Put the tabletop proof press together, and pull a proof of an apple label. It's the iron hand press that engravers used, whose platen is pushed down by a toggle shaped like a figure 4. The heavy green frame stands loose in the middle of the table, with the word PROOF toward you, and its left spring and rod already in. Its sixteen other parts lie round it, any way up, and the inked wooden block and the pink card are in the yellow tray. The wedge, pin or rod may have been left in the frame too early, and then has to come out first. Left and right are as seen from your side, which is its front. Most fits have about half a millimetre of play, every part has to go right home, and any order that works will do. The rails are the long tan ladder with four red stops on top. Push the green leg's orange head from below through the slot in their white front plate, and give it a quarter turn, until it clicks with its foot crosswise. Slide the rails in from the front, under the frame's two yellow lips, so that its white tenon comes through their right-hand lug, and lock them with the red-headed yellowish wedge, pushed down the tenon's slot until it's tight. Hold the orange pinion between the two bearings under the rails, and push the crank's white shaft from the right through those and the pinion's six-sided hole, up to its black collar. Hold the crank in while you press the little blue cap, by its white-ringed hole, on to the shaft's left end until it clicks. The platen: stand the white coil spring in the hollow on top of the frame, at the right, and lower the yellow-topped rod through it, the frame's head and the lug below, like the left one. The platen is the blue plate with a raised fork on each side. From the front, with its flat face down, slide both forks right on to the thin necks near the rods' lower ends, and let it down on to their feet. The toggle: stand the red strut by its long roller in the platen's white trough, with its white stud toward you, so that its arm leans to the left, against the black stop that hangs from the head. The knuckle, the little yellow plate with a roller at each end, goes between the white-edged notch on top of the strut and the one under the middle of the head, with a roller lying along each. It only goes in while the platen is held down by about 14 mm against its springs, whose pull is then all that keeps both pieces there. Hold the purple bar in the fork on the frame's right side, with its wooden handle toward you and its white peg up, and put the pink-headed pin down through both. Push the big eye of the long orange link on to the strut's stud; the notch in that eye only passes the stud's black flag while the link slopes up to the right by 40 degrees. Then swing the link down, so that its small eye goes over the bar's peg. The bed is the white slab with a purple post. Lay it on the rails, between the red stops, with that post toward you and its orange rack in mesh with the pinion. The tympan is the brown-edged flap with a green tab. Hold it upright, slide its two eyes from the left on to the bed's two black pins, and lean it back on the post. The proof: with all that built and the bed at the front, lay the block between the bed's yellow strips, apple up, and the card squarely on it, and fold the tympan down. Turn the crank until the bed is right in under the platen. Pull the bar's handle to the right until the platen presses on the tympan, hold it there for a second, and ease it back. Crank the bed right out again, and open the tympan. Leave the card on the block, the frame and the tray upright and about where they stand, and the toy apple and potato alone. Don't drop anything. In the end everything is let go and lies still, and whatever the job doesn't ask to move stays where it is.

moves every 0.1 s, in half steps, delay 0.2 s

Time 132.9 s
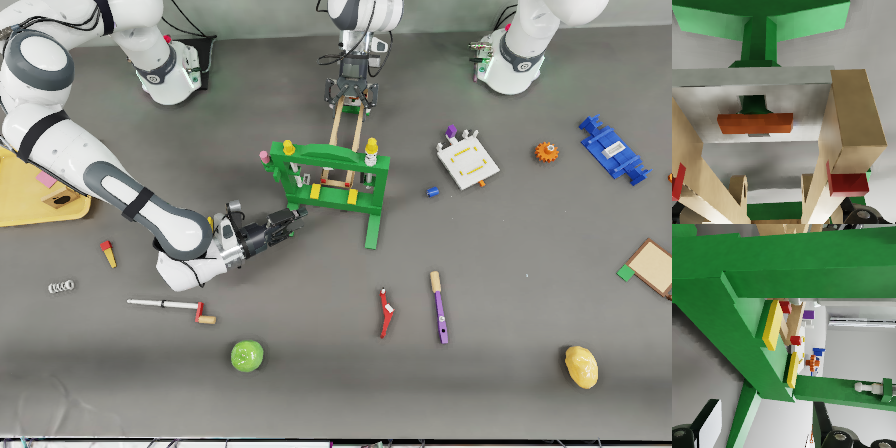C572 R471736339583526549523403512059e345656381 L498743410490571431598497483077e579604448

R498498504 L500506500
R498498504 L500506500
R498498504 L500506500
R498498504
R498498504
R498498504
hold
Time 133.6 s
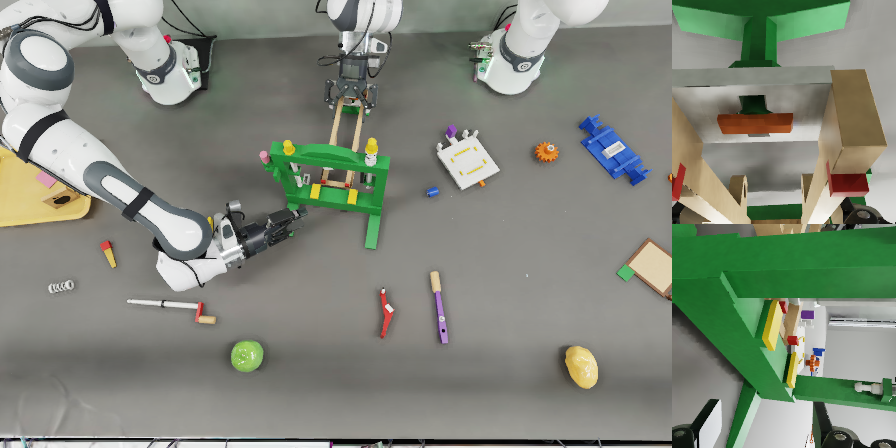C572 R471736339583526549523403512059e345656381 L498744410490572431598497483077e579605448

L500496498
L500496498
R496500498
R494500498
R492498497
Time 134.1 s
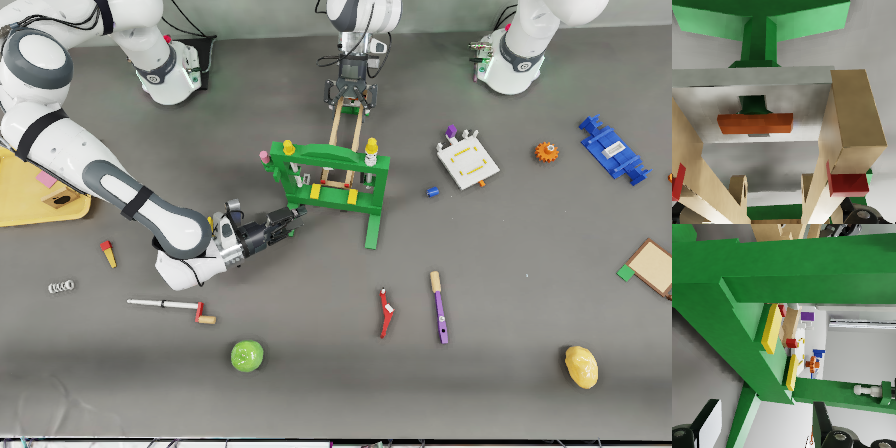C572 R471736340583526549523403512059e345655381 L498744410491572431598496483077e578605448

R490498497498502500500
R488496499
R490496499
R494496500e502486504
Re506488502
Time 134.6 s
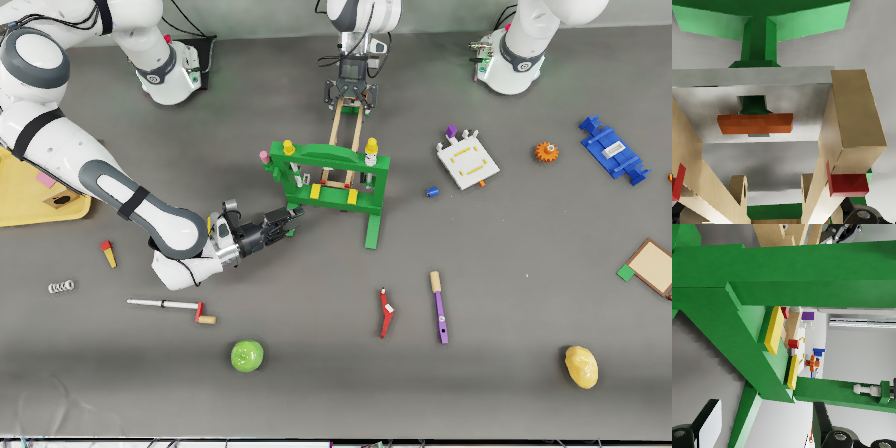C572 R469736339583526549523403512059e344655382 L498744410491572431598496483077e578605448

hold
hold
R502506500
R502506498
R504504498
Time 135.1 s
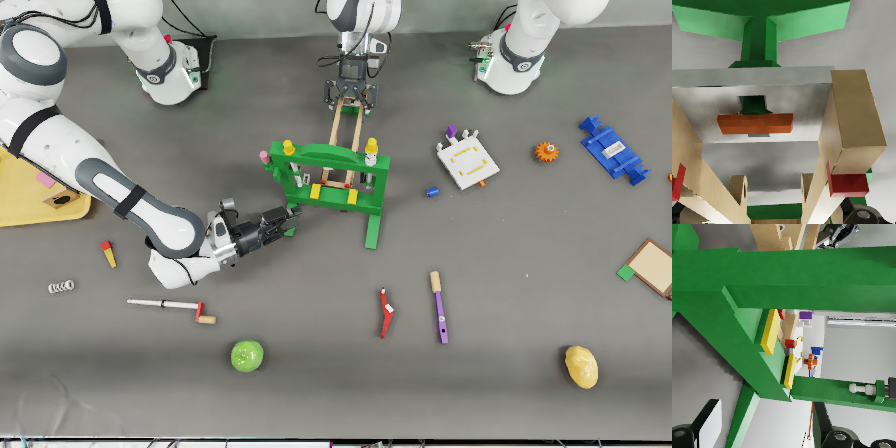C572 R468735339584526548522403512059e343653382 L498744410491572431598496483077e578605448

R504504498
R504502498
R504500498
R502500496
R500500494
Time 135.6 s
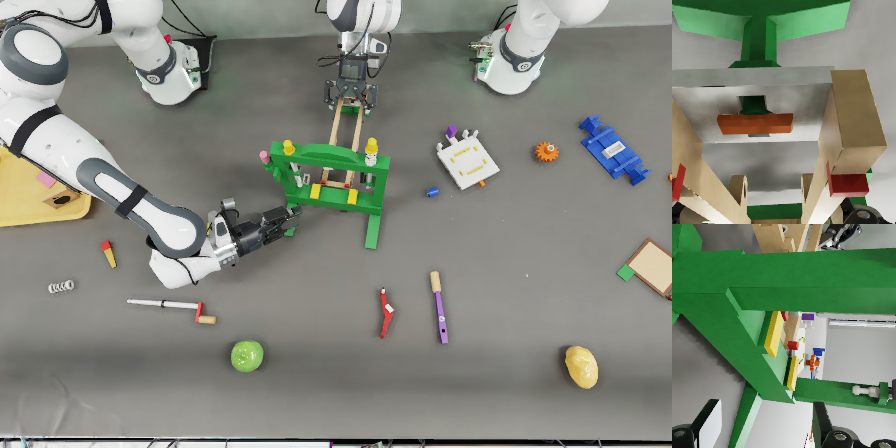C572 R468736340584526548523404513059e344653382 L498744410491572431598496483077e578605448

R500500494
R500500494
R500500496
hold
hold
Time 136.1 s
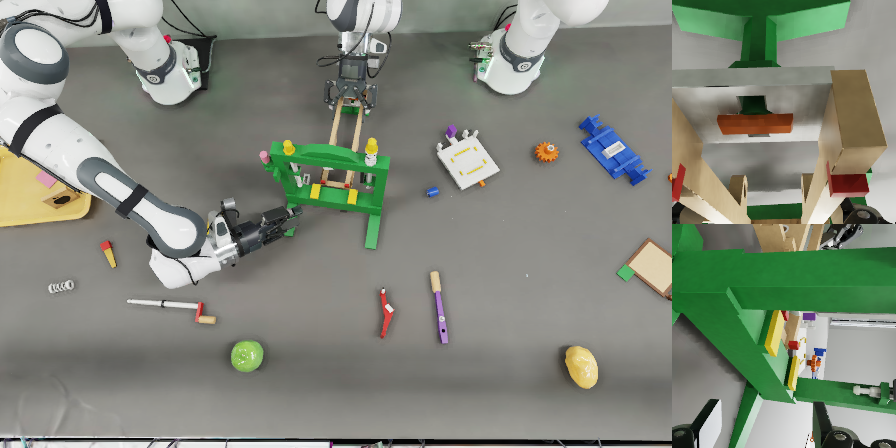C572 R468736340583527548523404513059e344653382 L498744410491572431598496483077e578605448

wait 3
L502498498498498502490
L500498498
L500496496496498504490
L498498498496498504490
L498498498496498504490
L496498498496498504490
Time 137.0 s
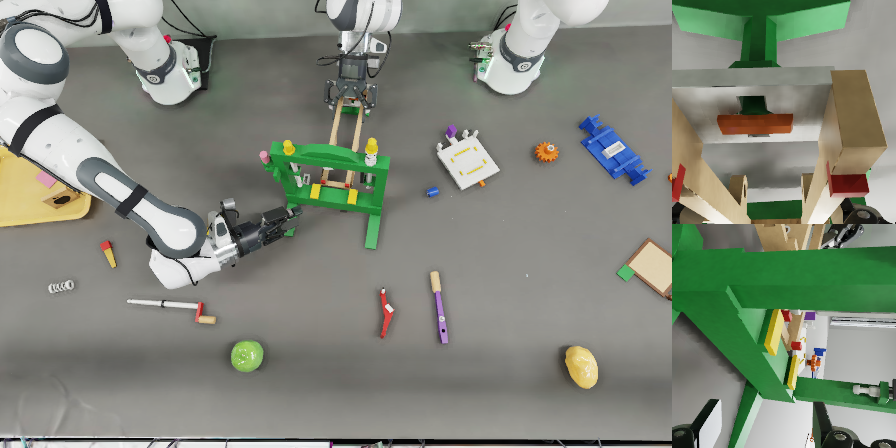C572 R468735339583527548523404513059e344653382 L498744410491571430599496483077e579605448

L496500500498498506490
L494500500
L494502500500498506490
L494502500
L494502498
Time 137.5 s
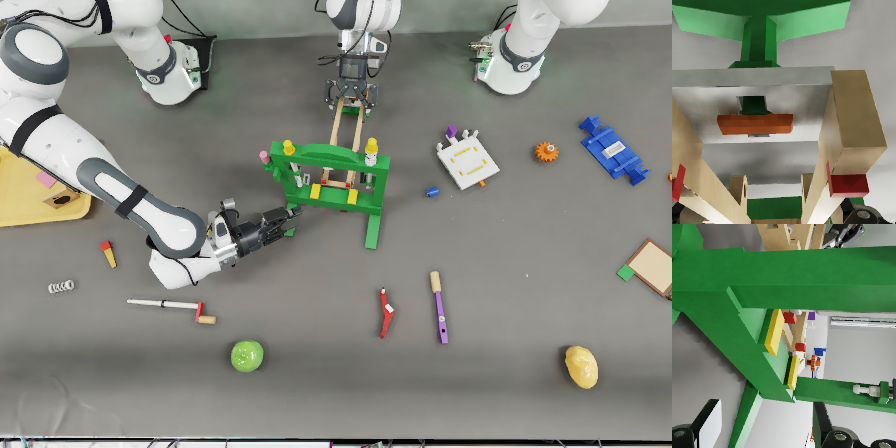C572 R468736339584527548523404513059e344653382 L498743410491570429599496484077e579605448

L496502498
L496502498
hold
hold
hold
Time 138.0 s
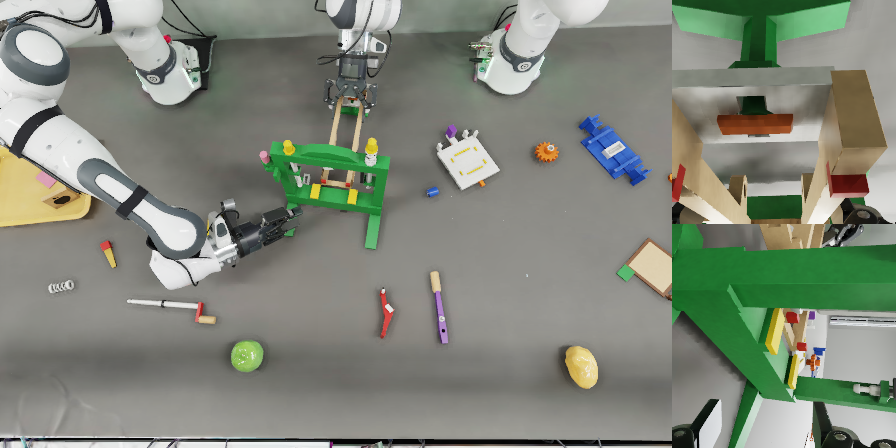C572 R468736339584526548523404513059e344653382 L498743410490569429599498484077e579605448

hold
hold
hold
hold
hold
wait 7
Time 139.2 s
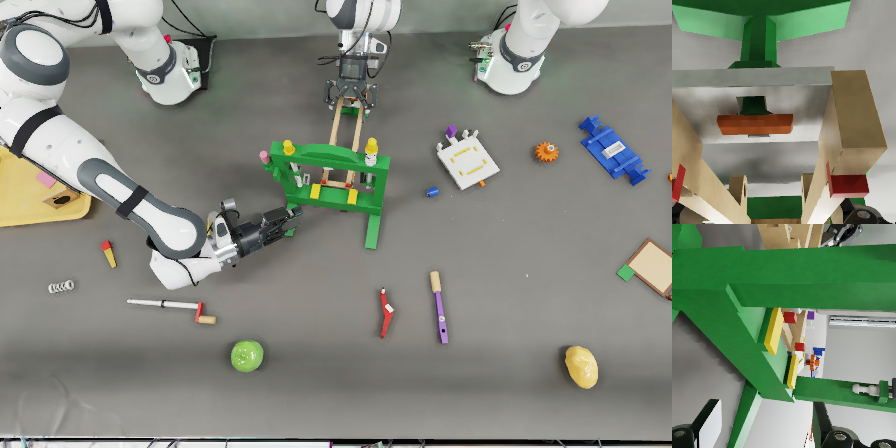C572 R468736339584526548523403513059e344653382 L498743409490569429599498484077e578605448

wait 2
L498500500
L498500496
L498500494
L499500490
L497500488
L497502488
L497502486
L497500486
L497500486
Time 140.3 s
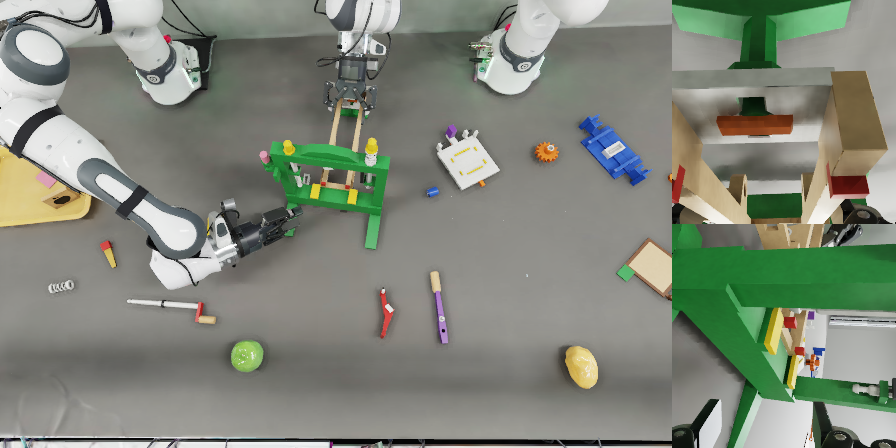C572 R468736339584526548523403513059e344653382 L497743408490569428599498485077e578605448

L497500488
L497500488
L499500488
L499500492
L498500494
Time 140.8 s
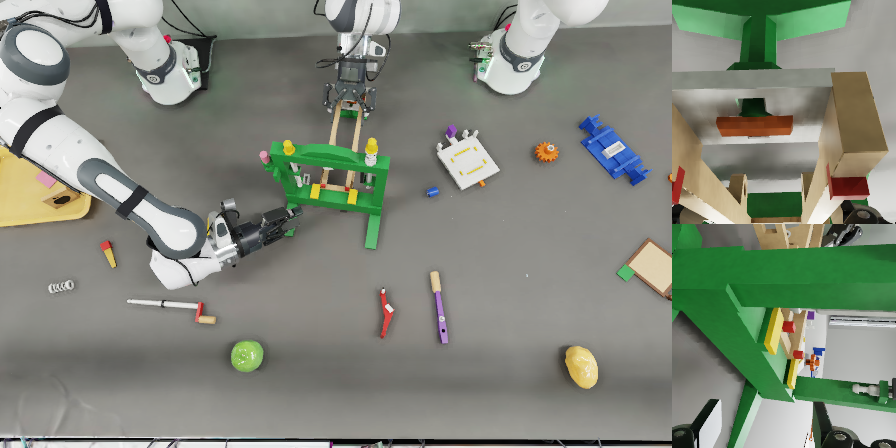C572 R468736339584526548523403513059e344653382 L497743406490569428599498485077e578605448

L500502498
hold
hold
hold
hold
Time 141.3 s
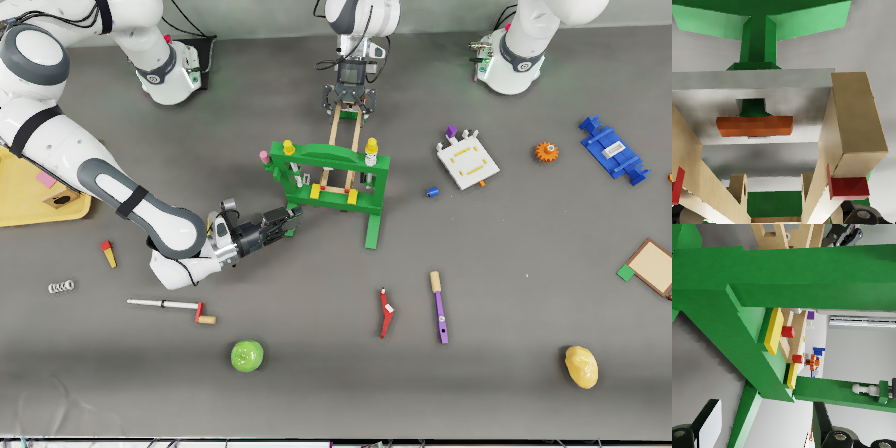C572 R468736339584526548523403513059e344653382 L497743405490569428599499485077e578605447

L502502504
L502502504
L502502504
L502502504
L502502504
L502502502
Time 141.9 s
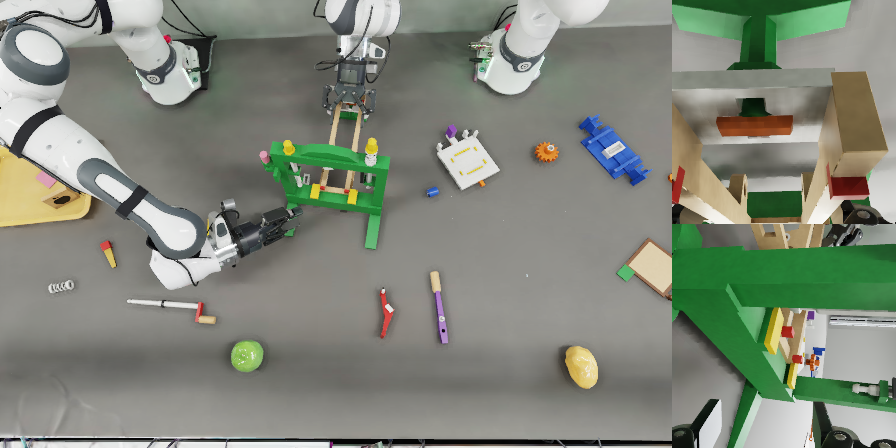C572 R468736339584526548523403513059e344653382 L497743405490569428599498485077e578605447

hold
L500504498498500500490
L500504494
L499506488
L497506482
L497506480496500500490
L496506474
L494504468
L492502461494500500490
L493500455494500502490
L491500449492500501490
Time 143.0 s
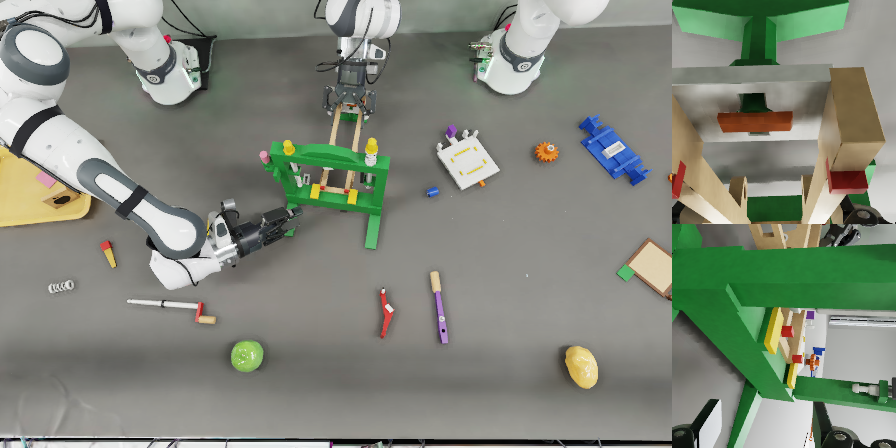C572 R468735339584526548523403513059e344653382 L497744405490570429599498484077e578606446

L491500449492500501490
L491500453494498502490
L490502461494498502490
L492502467494498502490
L494502474
